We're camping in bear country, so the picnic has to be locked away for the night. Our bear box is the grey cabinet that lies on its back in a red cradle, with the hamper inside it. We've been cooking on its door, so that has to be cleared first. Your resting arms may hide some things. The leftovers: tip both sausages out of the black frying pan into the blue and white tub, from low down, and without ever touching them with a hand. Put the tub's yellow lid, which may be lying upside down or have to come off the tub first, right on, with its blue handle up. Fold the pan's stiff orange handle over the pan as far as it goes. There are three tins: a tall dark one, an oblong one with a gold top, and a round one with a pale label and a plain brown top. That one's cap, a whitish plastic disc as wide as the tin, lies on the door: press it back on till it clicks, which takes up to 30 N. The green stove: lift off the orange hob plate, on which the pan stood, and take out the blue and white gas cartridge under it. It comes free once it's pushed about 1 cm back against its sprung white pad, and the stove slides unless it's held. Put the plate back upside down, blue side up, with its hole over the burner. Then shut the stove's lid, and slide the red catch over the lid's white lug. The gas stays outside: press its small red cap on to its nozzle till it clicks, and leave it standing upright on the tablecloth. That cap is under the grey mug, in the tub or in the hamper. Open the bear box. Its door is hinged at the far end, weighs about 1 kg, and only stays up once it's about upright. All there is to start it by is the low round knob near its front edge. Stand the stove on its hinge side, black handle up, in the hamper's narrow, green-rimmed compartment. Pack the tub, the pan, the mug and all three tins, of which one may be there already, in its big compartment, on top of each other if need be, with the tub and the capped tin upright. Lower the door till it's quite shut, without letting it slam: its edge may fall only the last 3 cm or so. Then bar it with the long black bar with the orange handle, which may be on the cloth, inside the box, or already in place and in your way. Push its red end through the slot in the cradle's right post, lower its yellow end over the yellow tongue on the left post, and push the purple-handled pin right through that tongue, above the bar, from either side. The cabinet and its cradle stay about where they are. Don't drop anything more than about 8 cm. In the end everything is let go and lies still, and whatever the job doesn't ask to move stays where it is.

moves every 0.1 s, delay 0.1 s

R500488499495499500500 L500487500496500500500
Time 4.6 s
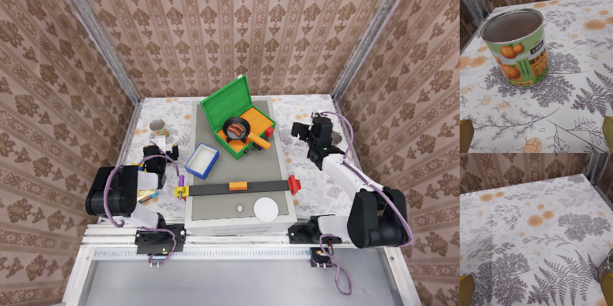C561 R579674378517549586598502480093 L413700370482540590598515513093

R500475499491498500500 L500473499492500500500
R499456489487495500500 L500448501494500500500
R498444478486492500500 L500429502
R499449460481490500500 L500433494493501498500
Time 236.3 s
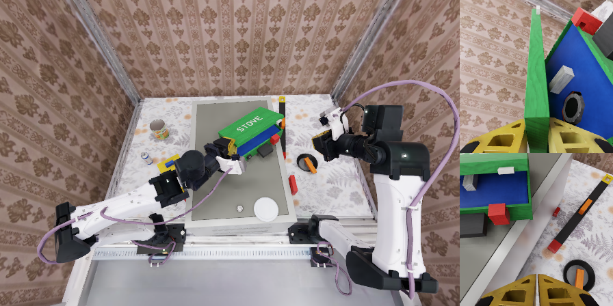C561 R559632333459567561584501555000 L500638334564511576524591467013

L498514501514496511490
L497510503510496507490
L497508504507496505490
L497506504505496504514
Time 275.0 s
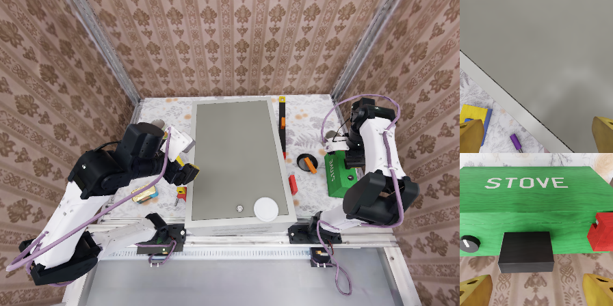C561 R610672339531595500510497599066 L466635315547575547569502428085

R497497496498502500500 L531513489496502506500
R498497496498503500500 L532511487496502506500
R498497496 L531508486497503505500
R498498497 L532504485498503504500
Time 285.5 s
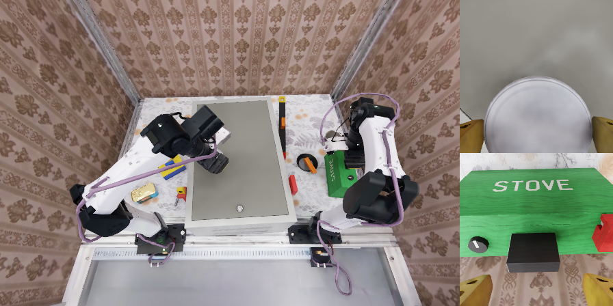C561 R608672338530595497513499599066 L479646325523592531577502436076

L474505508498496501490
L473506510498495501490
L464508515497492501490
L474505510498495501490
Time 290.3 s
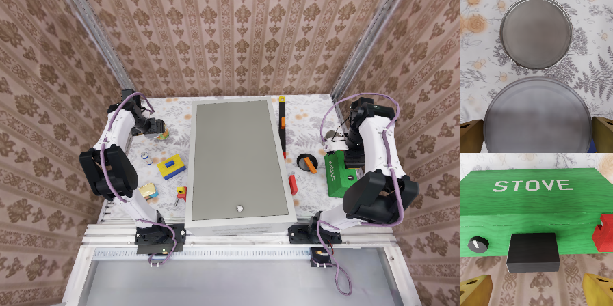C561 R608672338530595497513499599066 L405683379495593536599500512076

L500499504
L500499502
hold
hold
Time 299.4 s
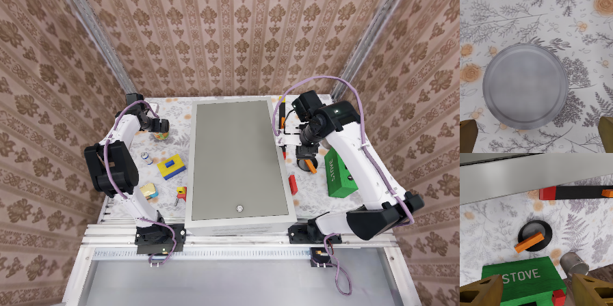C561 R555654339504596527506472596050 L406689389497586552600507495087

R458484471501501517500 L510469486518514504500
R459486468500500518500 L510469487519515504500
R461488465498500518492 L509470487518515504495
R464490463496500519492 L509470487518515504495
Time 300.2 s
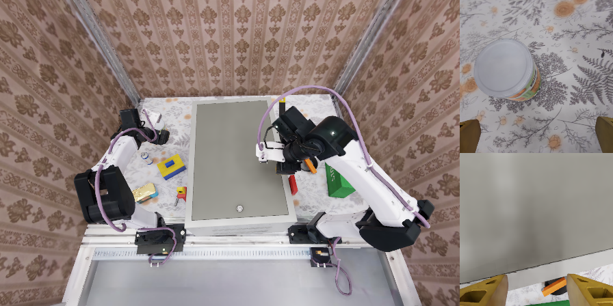C561 R533649322479595524505477597042 L411682379505573568595517474083

R468500461493498518500 L510476483516514504500
R467498460492498520493 L510473482517515504495
R466497460491498521493 L511471484518515504495
R466497460491498522500 L512473484518515504500
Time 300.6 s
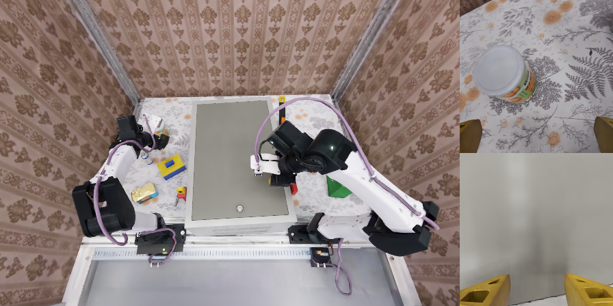C561 R526651310468593516502483599037 L413680374511566574591523466080

R473496472493500518500 L510477488514512503500
R473495472493500517500 L510477488514512504500
R470494470492499518500 L511478486515513504500
R466497462491496518500 L512478481516515504500
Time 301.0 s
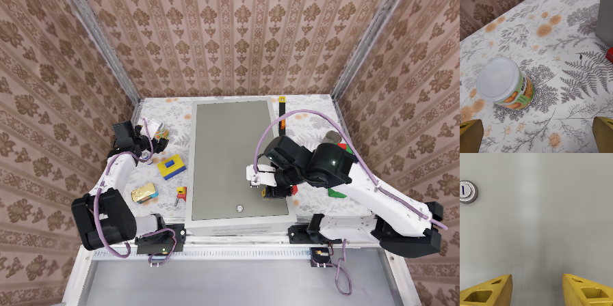C561 R519653300458590509500490599036 L415677370516559579587530460079

R467495461490495518494 L514475477519517505495
R467493462491495517494 L516473475521519506495
R474492474493498515500 L520472473522521507495
R482491485494500512500 L522471473523522507500
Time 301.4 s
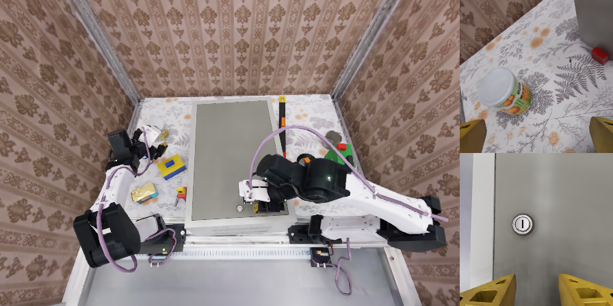C561 R512655289450586499493496600030 L417674363524550583580539454074

R489489494496502510500 L524472474523523507495
R492489496497501509500 L525473473523523507500
R493490496497501508500 L526474474523523508495
R494490495497500508500 L527474474523523508500
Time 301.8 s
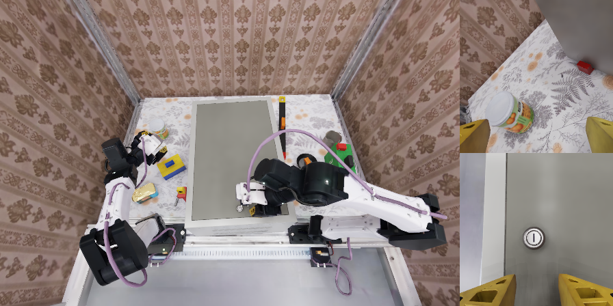C561 R509654287447585498494498600030 L422669357537536586568552449069

R495492496498500506500 L528475475523522508495
R496496497498500504500 L529475475522522508500
R497499499 L530476476522522508495
L529476476522521508500
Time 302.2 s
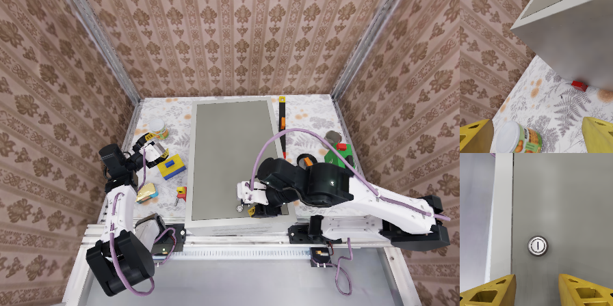C561 R508652286442581497494500600030 L428663351550524583554566448063

L530478477522521508494
L531478477522521508500
L532477478522521509494
L534477478521521509500
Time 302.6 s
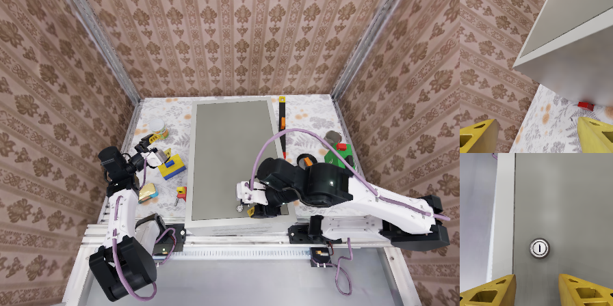C561 R508652286441581496494501600030 L435657348562513577541579454056

L535478478521521509494
L532480479520520508500
L524485482516516506500
L520488483514514505500
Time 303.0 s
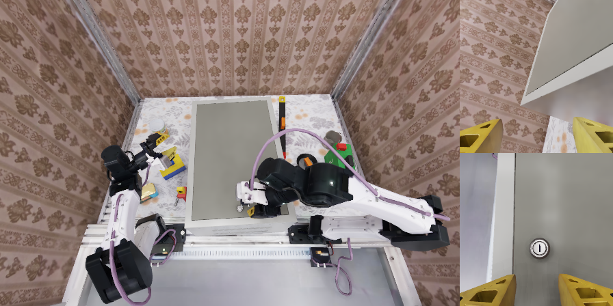C561 R508652286441581496494501600030 L443651344575505566527589463050

L519490485511512504500
L518492486509512504500
L516494487508510504500
L512495489506508503500
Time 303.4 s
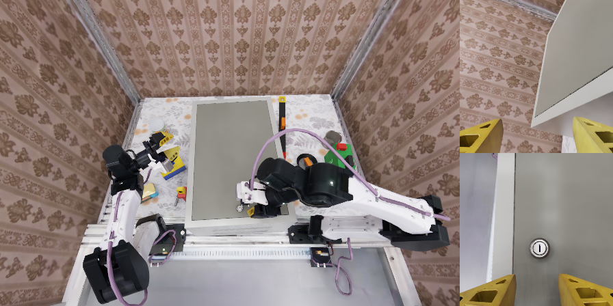C561 R508652286441581496494501600030 L448648342581502559519594471050

L511494490506507502494
L510493491506507502494
L511492490506507502500
L511492490505507502500
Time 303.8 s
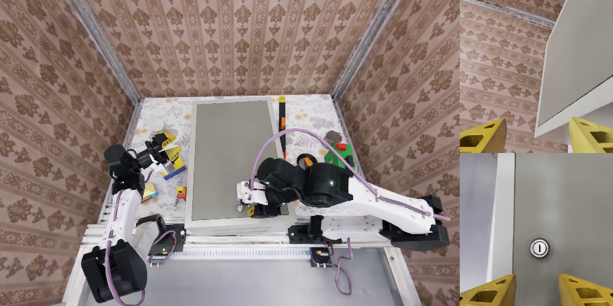C561 R508652286441581496494501600030 L450647341583501555516595474045

L509492491504506502500
L507493492504505502500
L505493493503504501500
L504494494502503501500
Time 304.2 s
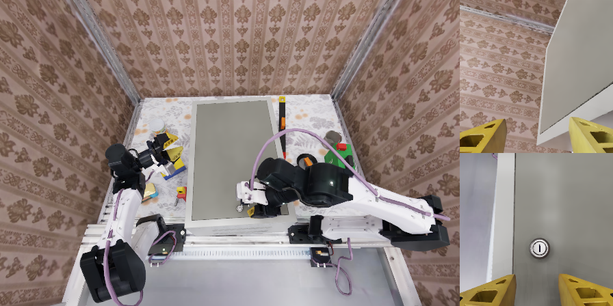C561 R508652286441581496494501600030 L452647340585500552514596476045

L504494494502503500500
L504494494502503500500
L504494495
L502495496
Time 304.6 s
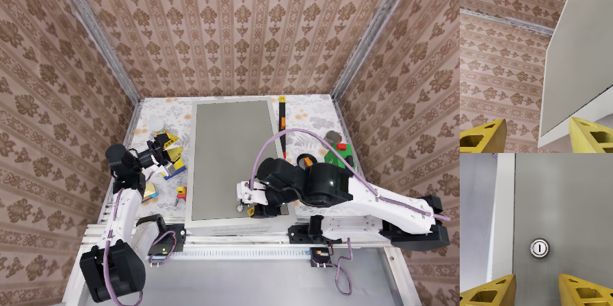C561 R508652286441581496494501600030 L452647339586500551514596477045

L501496497
L500496497
L500497498
hold
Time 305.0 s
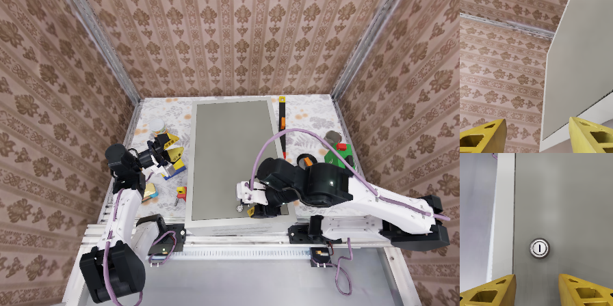C561 R508652286441581496494501600030 L453646338587500550513597478045

hold
hold
hold
R496505500501500501500
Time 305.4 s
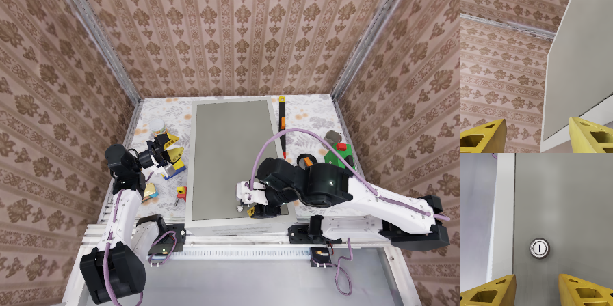C561 R508652286441581496494501600030 L453645338587499550513597478045

R493509501
R489513502
R485511502502500503500
R483509503502500504500
R485505503502501504500
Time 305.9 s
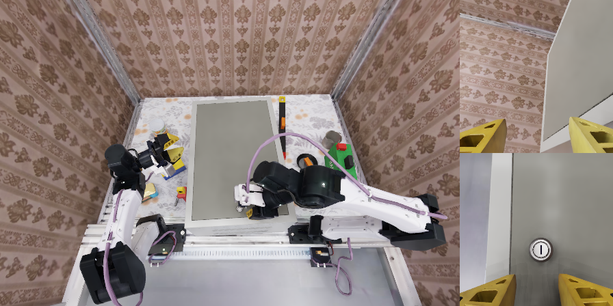C561 R507657286443582495493502600030 L453645338587499550513597478045

R486503503502501504500
R487503502501501504500
R488504502501501503500
R490504502501502503500
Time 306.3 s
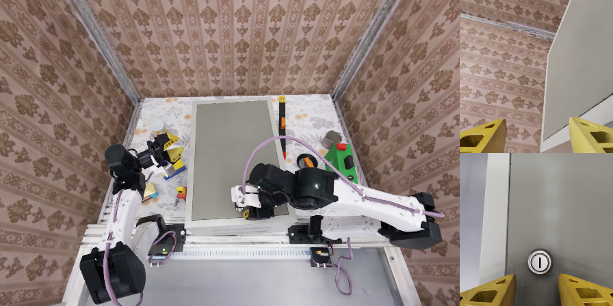C561 R505659286443582495493501600030 L453645338587499550513597478045

R490503502
R490504502501502502500
R491502502
R493501502
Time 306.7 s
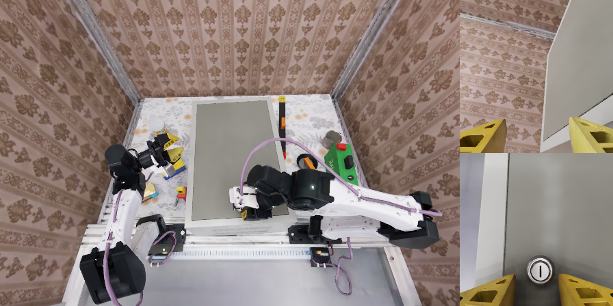C561 R503661286442582495493501600030 L453645338587499550513597478045

R495501501
R495501501
R495502501
R495501501
R496501501
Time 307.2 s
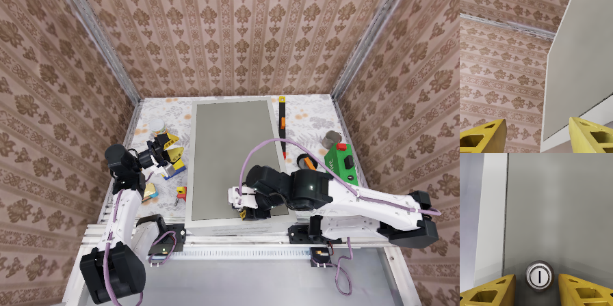C561 R502661286442581496493500600030 L453645338587499550513597478045

R498501501
R499502501
hold
hold
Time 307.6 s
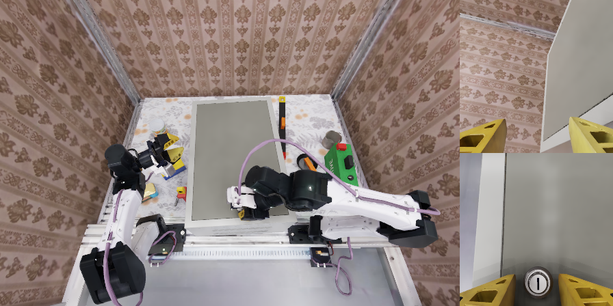C561 R501661286441581496494500600030 L453645338587499550513597478045

R501502500
R502502500
R502501500
R502501500
R502502500
R502502500
R502502500500499499470
R501501500500499499470
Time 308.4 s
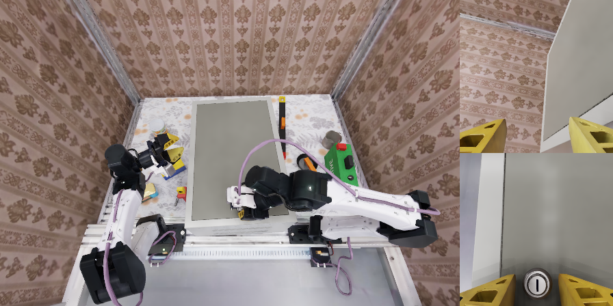C561 R501661286441580497494500600024 L453645338587499550513597478045

R502502500500500499484
R502502500500499499483
R502502500500499499483
R502502500
R502502500
R502502500
R502502499
R502502499
R502502499
R502502499
R502502499
R502502499
R502502500
R502501500
R501501500
R501502499
R502495499497499498490
R502489500495498497490
R501479500493498497490
R501469500491499498490
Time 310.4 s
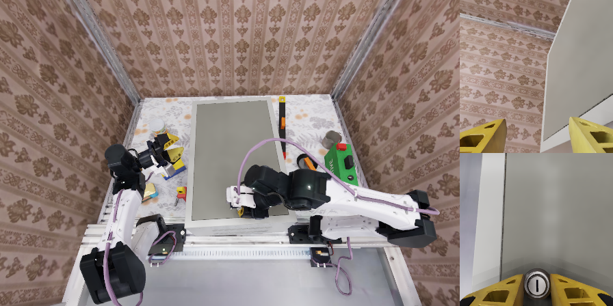C561 R501661286442582495493501600018 L453645338587499550513597478045

R501459501490501501490
R501450502489503504490
R502446503488504505490
R502446504488504505490
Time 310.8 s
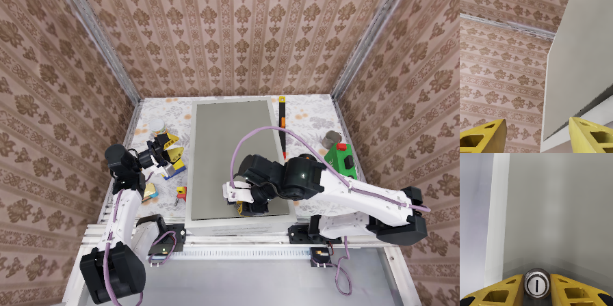C561 R501655286448584487489509599018 L453645338587499550513597478045

R502447505489505505490
R502448506489505504490
R502449507490505505490
R502450508490506505490
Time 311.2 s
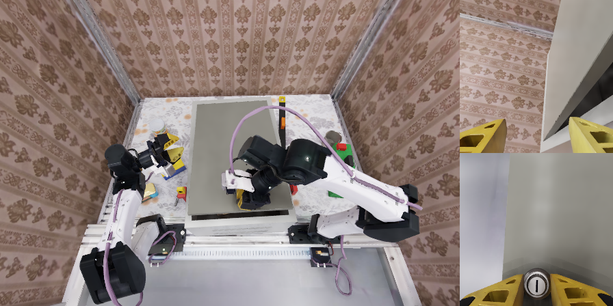C561 R501644287449583478489519598018 L453645338587499550513597478045

R502456508492506506490
R502460507494507506490
R501468506496507507490
R501473505497507507490
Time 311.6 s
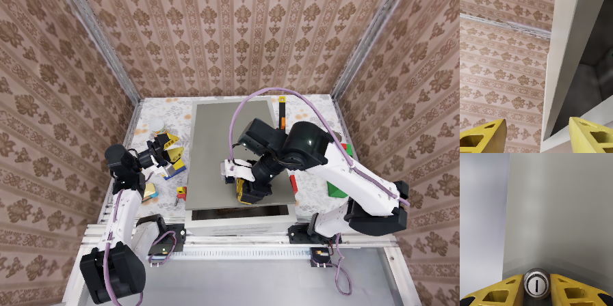C561 R501637289449582473489526596018 L453645338587499550513597478045

R501476504498507507490
R501476505499507507490
R500476505499507507490
R500476505499507507490
R501478504499506506490
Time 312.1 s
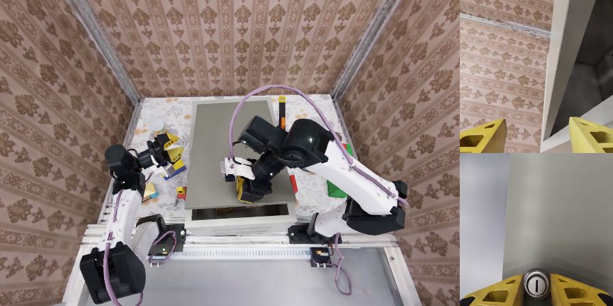C561 R501635289448581472490527596018 L453645338587499550513597478045

R501482503500506505490
R501488502500504504490
R501494500501502502490
R501495500
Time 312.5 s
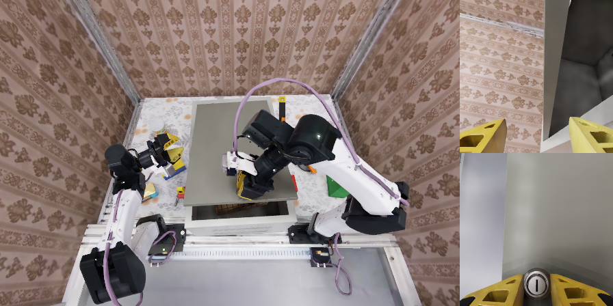C561 R501632290445579473493528596018 L453645338587499550513597478045

R501495500
R501495500
R501496500
R501497500
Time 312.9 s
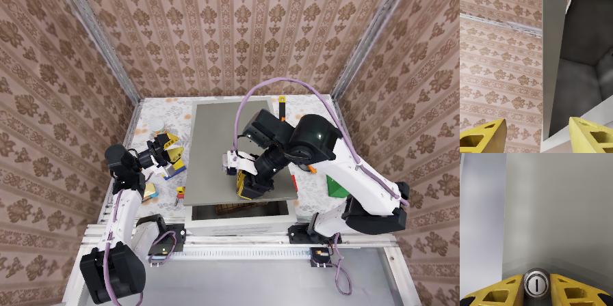C561 R501631290444579473494528596018 L453645338587499550513597478045

R501498499
R501498499
R501498499
hold
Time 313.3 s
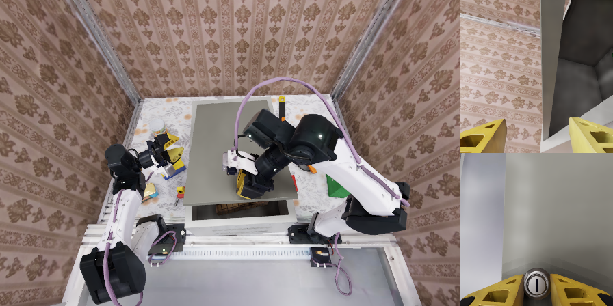C561 R501631290444578474494528596018 L453645338587499550513597478045

hold
hold
hold
hold
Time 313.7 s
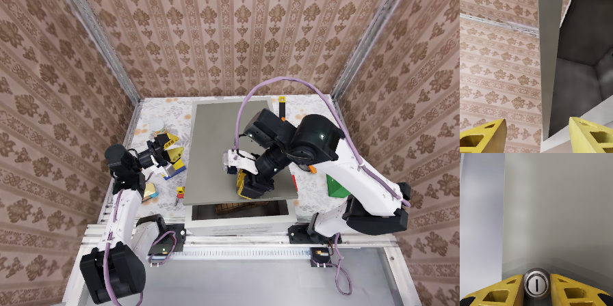C561 R501630291443578474495528596018 L453645338587499550513597478045

L506500500500504501500
L513500500501509501500
L522501501500515501500
L527503500499519500500
L521503500500515500500
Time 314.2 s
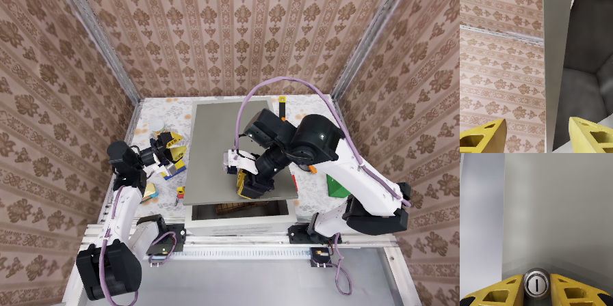C561 R501630291443578474495528596018 L457644338591500542511597478045

L518499498501513500500
L517494496502512500500
L518494497501512500500
L513498498500510500500
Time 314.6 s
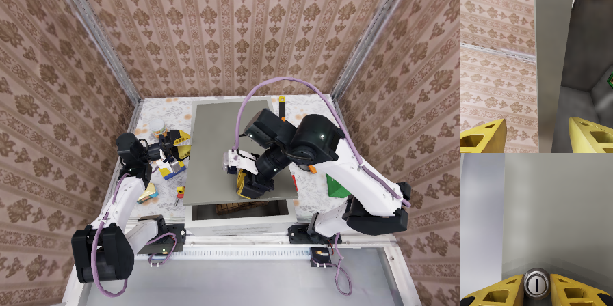C561 R501630291443578474495528596018 L463645339595500530508596475045

L508496499500507500500
L505491500501505500500
L504489500501504500500
L503492500500503500500
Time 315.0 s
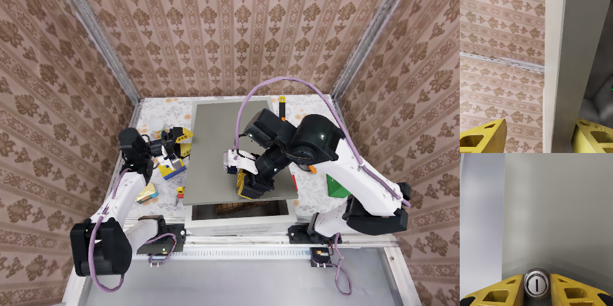C561 R501630291443578474495528596018 L465642340597500525507597476045

L503498500498503500500
L503498500498503500500
L502498500
L502499500
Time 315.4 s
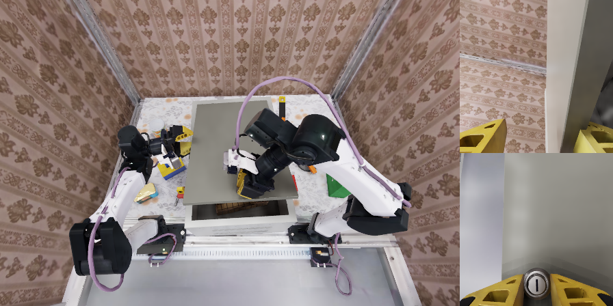C561 R501630291443578475495528596018 L465641340597500524506597475045

R501502499 L502499499
R501501499 L502499499
R501501499 L502499499
R501502499 L502499499
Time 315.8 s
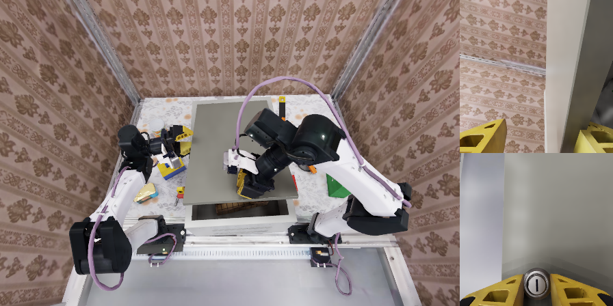C561 R501630291443578475495528596018 L466641340597500523506597475045

R501501499 L502499499
R501502499
R501502499
R501502499
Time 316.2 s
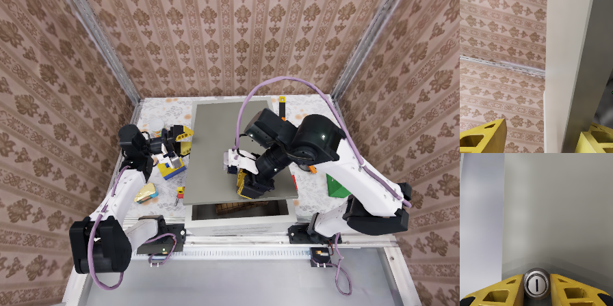C561 R501630291443578475496528596018 L466641340597500523506596474045

R501502499
R501502499500498500519
R501502499500498500519
R500502499500498500516
R494509500498498497500 L500495500503499500500
R489516503496498494500 L499494500504498500500
